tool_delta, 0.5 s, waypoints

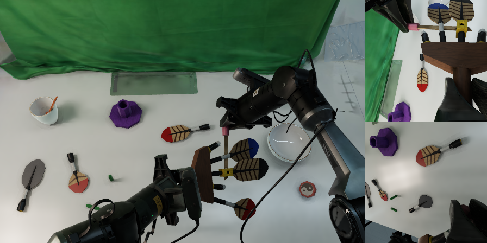R 122 643 380, -43 89 11, 89 45 -13, 16. L 10 639 234, 46 65 61, 18 60 -78, 25. Camera 824, 1 86 51, 100 -2 0

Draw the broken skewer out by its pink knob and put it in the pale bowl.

R508499497499504498530 L467502494500486488475
